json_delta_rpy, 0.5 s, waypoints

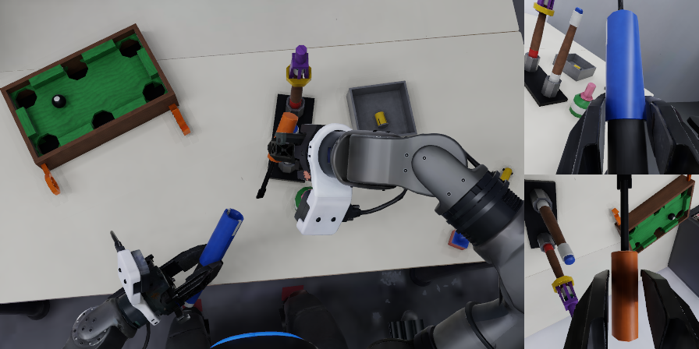R 291 -50 266, 38 46 -80, -3 87 49, 20. L 181 57 155, 48 -88 5, -79 -40 47, 28. Camera 75 -3 946, 26 -3 -96, -10 -100 0

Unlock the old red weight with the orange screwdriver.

{"right": {"position": {"x": -6.3, "y": 15.2, "z": 0.6}, "rotation": {"roll": 10.4, "pitch": -0.8, "yaw": -2.0}, "grip": 0.00}, "left": {"position": {"x": 0.1, "y": 0.1, "z": -0.2}, "rotation": {"roll": 0.0, "pitch": 0.1, "yaw": 0.1}, "grip": 0.00}}
